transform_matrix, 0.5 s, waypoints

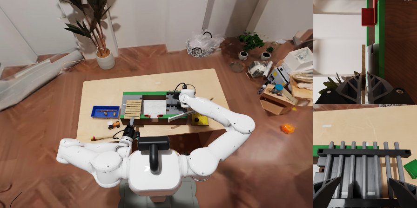R 519 -200 196, 58 -3 -82, -5 -100 -1, 72. L 403 148 142, 97 -23 -6, -6 1 -100, 4. Camera -173 -20 1273, 52 0 -86, -4 -100 -2
right matrix: 0.815 -0.051 0.577 0.519 -0.045 -0.999 -0.025 -0.200 0.578 -0.005 -0.816 0.196; gripper: 0.072
left matrix: -0.231 -0.062 0.971 0.403 -0.973 0.009 -0.231 0.148 0.006 -0.998 -0.062 0.142; gripper: 0.004

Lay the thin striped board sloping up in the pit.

right gripper: 0.073
left matrix: -0.209 -0.212 0.955 0.437 -0.977 0.014 -0.210 0.000 0.031 -0.977 -0.210 0.170; gripper: 0.000
